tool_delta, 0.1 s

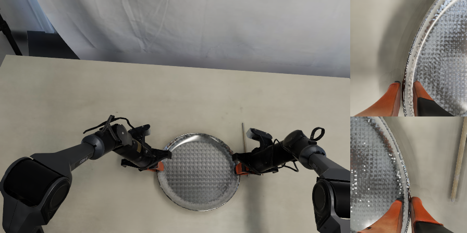R 223 860 308, -50 87 1, 87 50 -4, 9. L -32 861 315, 49 87 -3, 87 -49 -2, 10. Camera 911, 2 87 50, 100 -3 0

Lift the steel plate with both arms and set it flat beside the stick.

R538500501500500501495 L538501500500500500495
